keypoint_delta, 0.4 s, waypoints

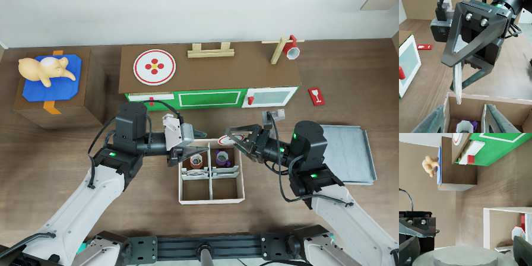R 94 601 212, -86 28 42, 31 95 -1, 71. L 9 573 191, 96 26 13, 14 -2 -99, 33. Camera 791, 0 94 35, 100 0 0

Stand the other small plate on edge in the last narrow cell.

R503499488501489495488481500 L500500500499500504501500496
